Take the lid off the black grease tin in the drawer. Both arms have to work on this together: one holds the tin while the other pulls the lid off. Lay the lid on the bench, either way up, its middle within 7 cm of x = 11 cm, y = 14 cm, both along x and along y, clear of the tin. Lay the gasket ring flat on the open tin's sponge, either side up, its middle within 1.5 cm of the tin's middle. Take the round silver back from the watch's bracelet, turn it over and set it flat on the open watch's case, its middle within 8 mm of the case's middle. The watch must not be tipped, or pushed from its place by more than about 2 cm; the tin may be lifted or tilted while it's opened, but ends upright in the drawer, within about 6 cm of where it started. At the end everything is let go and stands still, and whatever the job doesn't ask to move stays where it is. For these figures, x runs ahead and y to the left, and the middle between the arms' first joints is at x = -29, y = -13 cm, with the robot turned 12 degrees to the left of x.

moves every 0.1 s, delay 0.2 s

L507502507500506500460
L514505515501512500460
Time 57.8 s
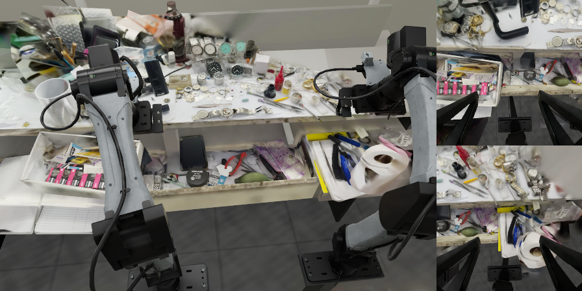C550 R587629386495588548600502507098 L450631371497589545599498511098

L521508524501519500477
L528510531501525500500
L530511534502528499500
L531509535503529499500
L531505534504530499500
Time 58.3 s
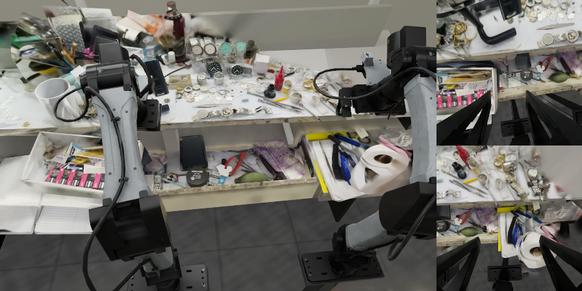C550 R587629386495588548600502507098 L457635378506590543600497491057

L532503534505531499500
L533503534506531499500
L534504533505531499500
L534505533505531499500
L534506533504531499500
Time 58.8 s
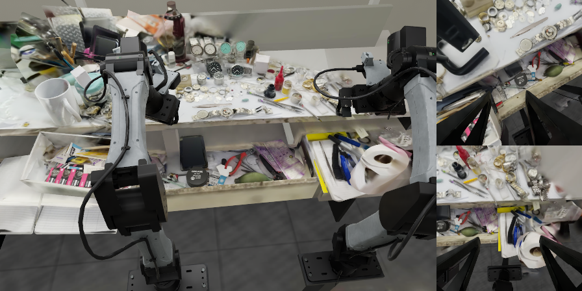C550 R587629386495588548600502507098 L468639391521589539590497457057

L525504522503523498500
L523506518503521498500
L521507513502519498500
L522507515502519498500
L520508513501517498500
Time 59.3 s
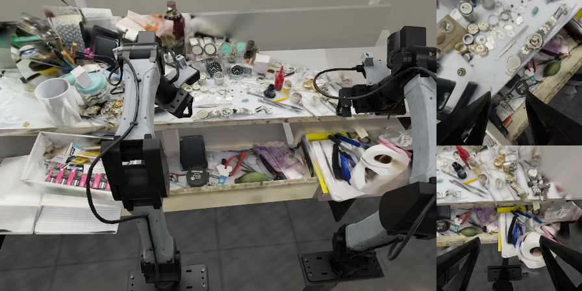C550 R587629386495588548600502507098 L476642401531588535575499434057

L516508509500514498500
L514506506500512497500
L513504504500510497500
L513505503500510497500
L513505503499509497500
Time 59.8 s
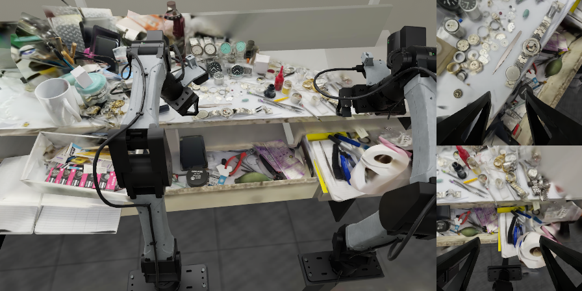C550 R587629386495588548600502507098 L479645406536588531566500425057

L513505504499509497500
L513505504499509497500
L511505501498507498500
L510503498498505498500
L508501497498504497500
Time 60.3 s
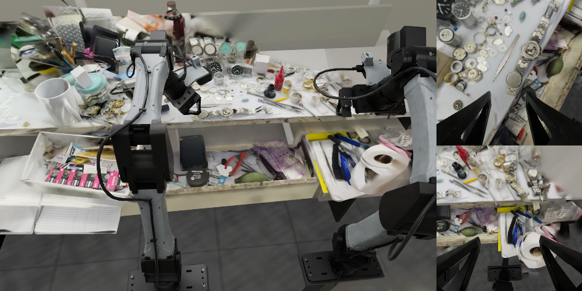C550 R587629386495588548600502507098 L482647409538588529559501420057

L507501496498503497500
L506501496498503497500
L506501496498503497500
L506501497498503497500
L506501496498503497500
L506501496498503497500
L506501497498503497500
L506501496498503497500
L506501497498502498500
L506501497498502498500
L506501497498502497500
L506501497498502497500
L506501497498502498500
L506501497498502498500
L506501497498502497500
L506501497498502497500
L506501497498502498500
L506501497498502498500
L506501497498502497500
L506501497498502497500
L506501497498502497500
L506501497498502498500
L506501497498502498500
L505501497498502498500
L505501497498502498500
L509507499498502498500
L513511500498502498500
L514514501498502498500
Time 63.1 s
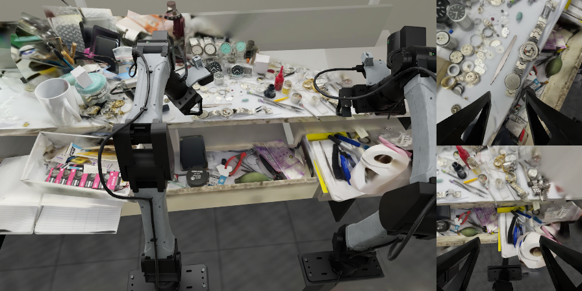C550 R587629386495588548600502507098 L483647409539587528558501418057

L513515502
L509513503
L508511504
L507511503
L507510503
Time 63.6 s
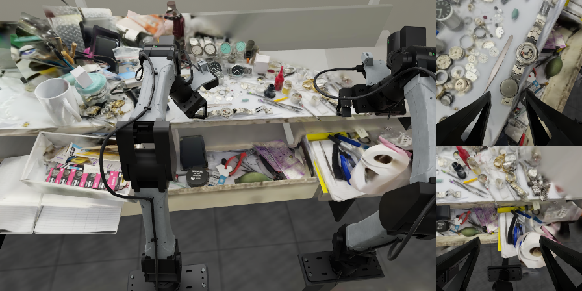C550 R587629386495588548600502507098 L486652409540588526556499417057

L507511503
L506508502
L505505501
L504504500
L503503500
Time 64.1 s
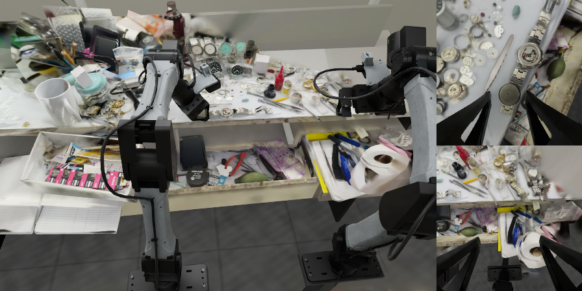C550 R587629386495588548600502507098 L487654410540587527556499417057

L503503499
L503503499
L503503498
L503503499
L503503498
L503503498
L503503499
L503503499
L503503498
L503503499
L503503499
L503503498
L503503498
L503503499
L503503499
L503503499
L503503498
L503503499
L503503499
L503503499
L503503499
L503503499
L502503499499500499495
L502503499499500499495
L502502499499500499494
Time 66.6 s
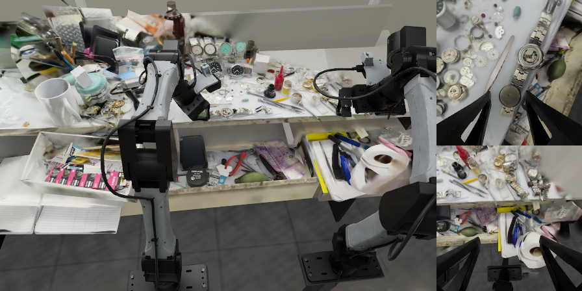C550 R587629386495588548600502507098 L488655411541587527556500417056

L502502499499500499494
L502501499499500499494
L502501499499500499494
L502501499499500499494
L502501499499500499494
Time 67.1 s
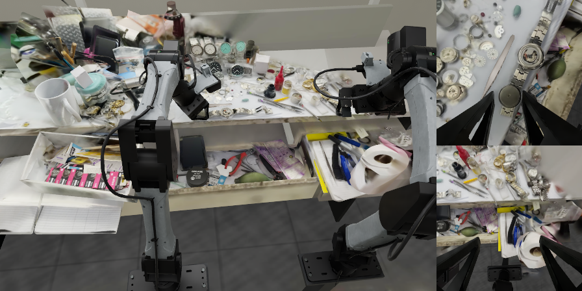C550 R587629386495588548600502507098 L488655411541587527556499417045

L502501499499500499494
L502501499499500499494
L501501499500500499494
L501501499500500499494
L501501499500500500495
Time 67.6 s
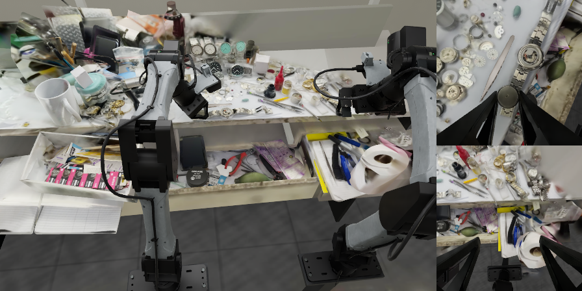C550 R587629386495588548600502507098 L488655411541587527556499417036

L500502499499500500495
L500502499499500500507
L500501499
L500501499
L500502499
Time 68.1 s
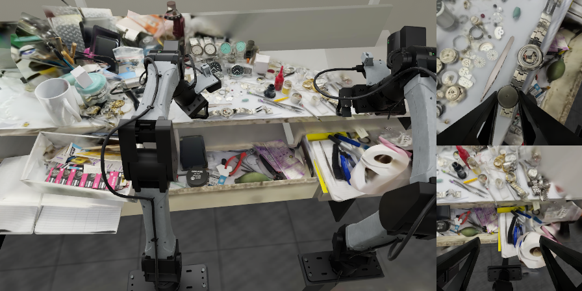C550 R587629386495588548600502507098 L488655411541587527556499417036

L500501499
L500501499
hold
hold
L500501499
hold
L500501499
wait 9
L502490499
L504478500
R489500502497500506495 L506470499502499497500
R477500504495499511495 L506465496504498494500
R464500506492499518494 L506473489504495488500
R454499505490499523494 L505475486507493482500
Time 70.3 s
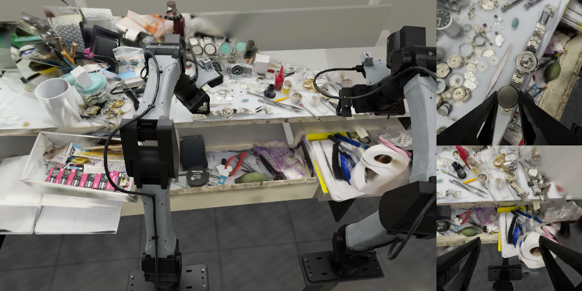C550 R586629387493589546600504507094 L490650411543587525556496418036

R450498503489500527494 L506473484510491478500
R449497502488500528494 L504466489515490476500
R449497501487500529494 L505462496518490475500
R448495501487500529494 L506463498518490474500
R448495501487500530494 L506465499518490474500
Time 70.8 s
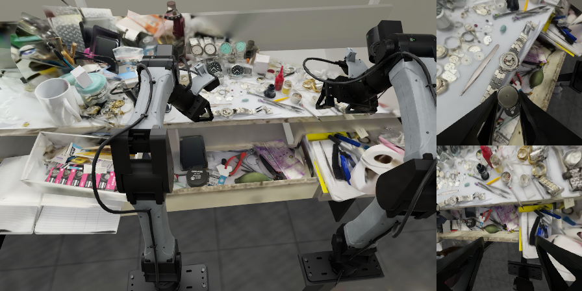C550 R570631391468588534595532507083 L492648402559575530562481424036

R448493501487499530494 L506465498518490474500
R449492502487499530494 L505463498519490474500
R449492504487499530494 L505461498519490474500
R448492506488499530494 L504460498520490474500
R448493506487499531494 L503459497520490475500
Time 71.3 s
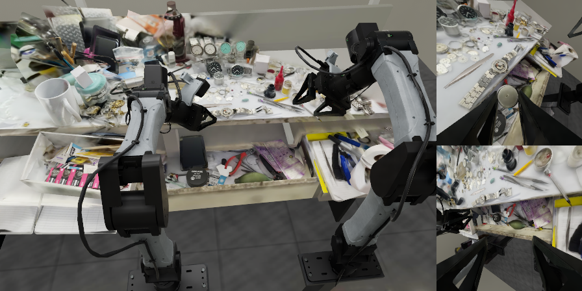C550 R553631392441578520580561500072 L495646396573552544565467432036

R448494506486499531494 L503458496520490475500
R449493508486499531494 L502455496521490475500
R449491509487499531494 L503455499521490475500
R450490509488498530494 L505455502521490476500
R463489508492499523494 L503456504520492483500
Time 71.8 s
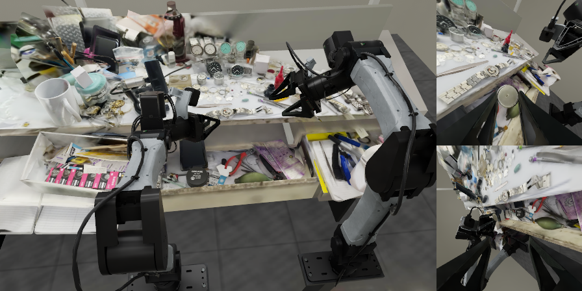C550 R534632395418557509556582488061 L497644392577525558562451439036

R468487508493499521494 L504456506520491485500
R472487508494499519495 L502457508520490486500
R472489505494498518500 L502465507518490487500
R475487503496497516500 L500469507516491488500
R480487501496497518500 L500471507515490487500
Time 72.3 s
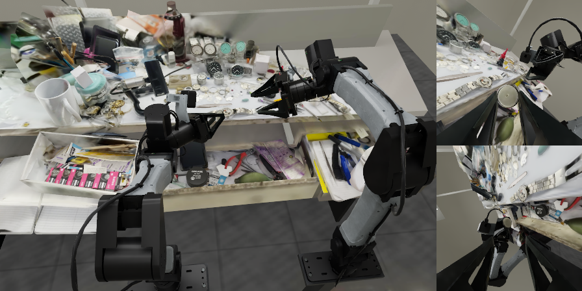C550 R523633397408539505537590478053 L501639393577507564556445438036

R484488500496498518500 L500471506515489486500
R487490498496498518500 L501472505515489486500
R489482497499497516500 L498471504515489487500
R490476496502497517500 L496469504515489487500
R490475495503496517500 L496469503515489486500
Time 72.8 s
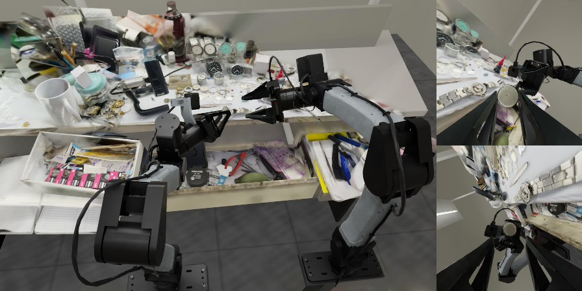C550 R517638399403523502521591465052 L505639396572494569552439440036

R491479494502496517500 L496470502515489486500
R493478494503496513500 L494472500514491489500
R495477495505497509500 L490472498513492492500
R497480496506497505500 L489472497513493495500
R498487495504497503500 L490475496511494496500
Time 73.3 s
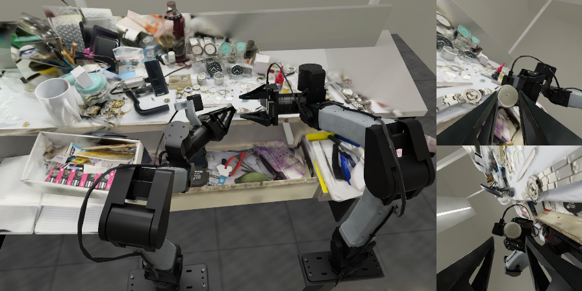C550 R514635399400508502506593463052 L507637398567483573549436440036

R498491495503497502500 L491479496510495497500
R498492495503498502500 L492480496509495497500
R498492495503498501500 L492480496510495497500
R498493495503498501500 L492480496509495497500
R498494495502498501500 L492481496509495498500
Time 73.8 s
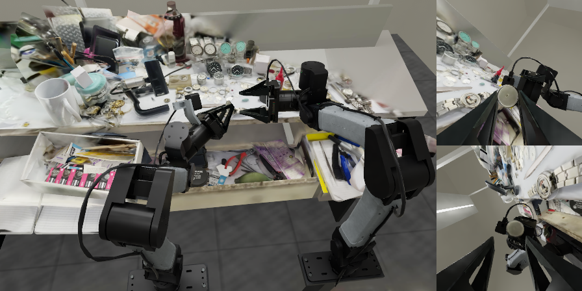C550 R514633399400506501505593464052 L506636398566481573549436440036

R498494495502498501500 L492481495509495498500
R498494495502498501500 L493481495509495498500
R498494495502498501500 L493482495509495498500
R498494495503498501500 L493482495509496498500
R499494496503498501500 L493482495509496498500
R499495497 L493481495509496498500
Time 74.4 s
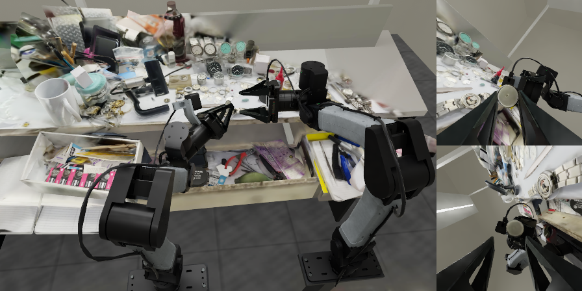C550 R514633399400506501505593464052 L506636399565481573549436440036

R500495497 L493482495509496498500
R500495498 L492481495509496498500
R500496498 L493481495509496498500
R500496498 L493482495509496498500
R500496498 L493482495509496498500
R500496498 L493481495509496498500
R500496498 L493481495509496498500
R500496498 L492482495509496498500
R500496498 L493481495509496498500
R500497499 L493481495509496498500
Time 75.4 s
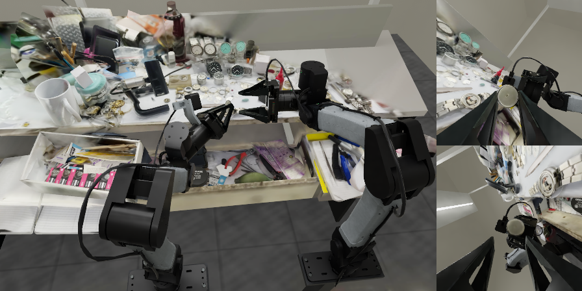C550 R514633398400505500505594465052 L506636399565481573549436440036

R493501499 L493481495509496498500
R488504500 L492481495509496498500
R485506501 L492481495509496498500
R487509504 L493483495509496498500
R489511508498503499500 L494483495508496498500
R490513509496504499500 L494484496508496498500
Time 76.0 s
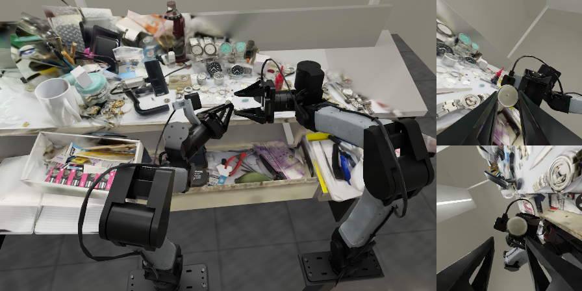C550 R510631396400504496505595469052 L506635398565480573549437439036

R493514510496504499500 L493484496507496498500
R492514510496503499500 L494484496507497498500
R491514510496503499500 L495485495507497499500
R489513510496503498500 L495485495507498499500
R490512509496503498500 L496485495507498499500
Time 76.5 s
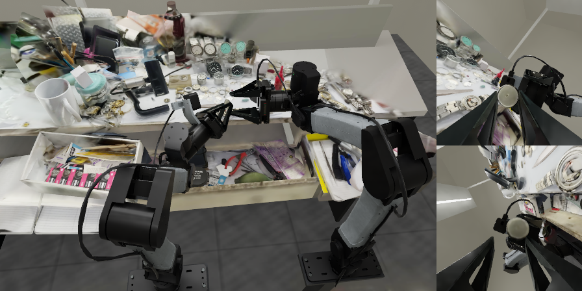C550 R507631396400503497504595470052 L506635399564479574549437440036

R494510510497503499500 L496485494507498499500
R497510511497504499500 L496485494507498499500
R498509511497504499500 L496485495507498499500
R498509511497503499500 L496485495507498499500
R498510510497503499500 L496485495507498499500
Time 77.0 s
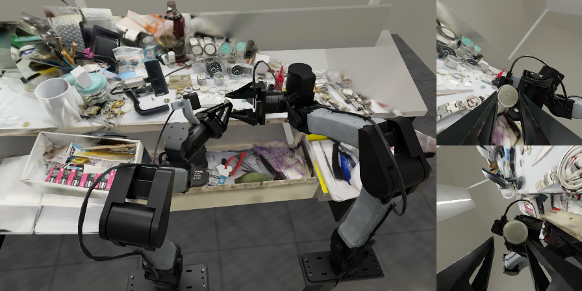C550 R505632395400504497505595469052 L505635399563479574550437440036

R498510510497503499500 L496485495507498499500
R498510510497503499500 L496485495507498499500
R498510510497503499500 L496486495507498499500
R499510510497503498500 L497488495506498499500
R499510510497503498500 L497491496504499499500
R499510510497503498500 L497494498503499500500
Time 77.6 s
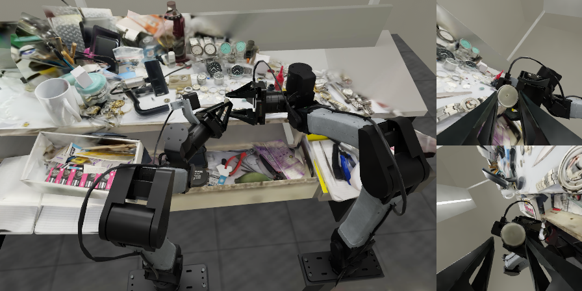C550 R505632395400503497504595469052 L505633398563476574549439438036

R499510510497503498500 L497495499
R498510510497503499500 L499495498
R498509510498503499500 L499496498
R498510510498503499500 L499496498
R499510510498503499500 L499496499
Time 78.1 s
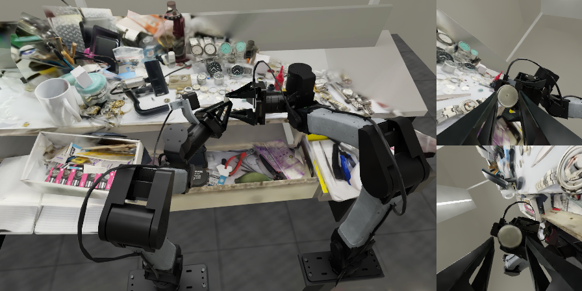C550 R505632395400504497504595469052 L505632398563475573549440437036

R499510509497502499500 L499496498
R499510509497502498500 L499496498
R499510510497502498500 L499496498
R499510510497503498500 L499496498
R498510510498503499500 L499496498
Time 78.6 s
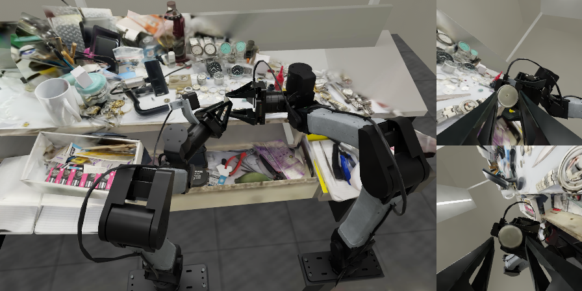C550 R505632395400504497504595469052 L505632398563475573549440437036

R498509510498503499500 L499496498
R498509510498502499500 L499496498
R499510509498502499500 L500496498
R498510509498502499500 L500497499
R499509509498503499500
R499509510498503499500
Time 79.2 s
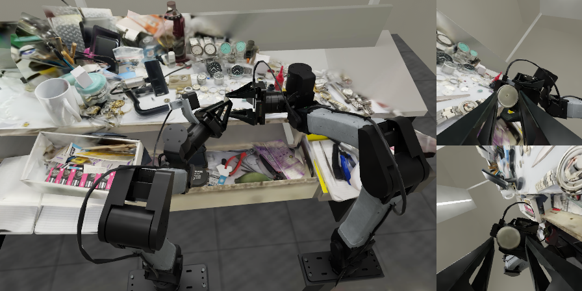C550 R505632396400504497504595469052 L505631397563474573549440437036

R499509509497503499500
R497506509497502498500
R495503509497502498500
R496502508497502499500
R497502508498503499500
R498504508498503499500
R498504508498503499500
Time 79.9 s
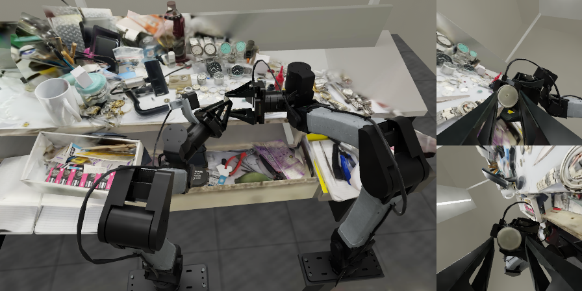C550 R504632395400504497505595468052 L505631397563474573549441436036

R498504508498503499500
R498504508498503499500
R499504508498503499500
R499504508498502499500
R499504508498502499500
R499504508498502499500
R499504508498503499500
R499504508498503499500
R499504507498502499500
R499504507
R499504507
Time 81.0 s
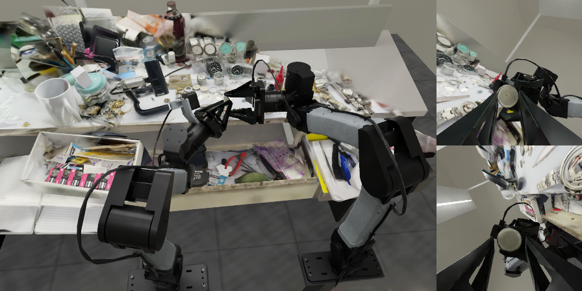C550 R504632396400504498505595468052 L505631397563474573549441436036

R499504507
R499503507
R499503507
R499504506
R499505506
R499505505
R499505505
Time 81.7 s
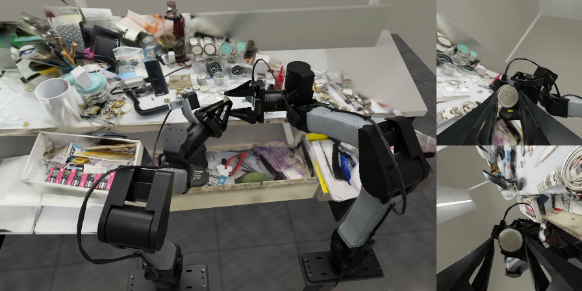C550 R504631396400504498505595468052 L505631397563474573549441436036

R499504505
R499505505
R499505505
R499504505
R499504505
R499505505498502499495
R499505505499502499495
R499504505499501499494
R499504505499501499494
R499504504499501499494
R499504504499501499494
R499504504499501499494
